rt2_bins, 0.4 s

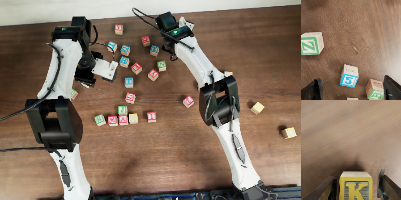R 577 -102 28, 42 -23 -88, -45 -89 1, 47. L 436 228 101, 0 0 -100, -97 25 0, 65. Camera 47 15 902, 34 2 -94, -5 -100 -4

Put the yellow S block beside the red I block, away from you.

0 128 128 140 129 124 128 255 128 128 128 128 128 128 91
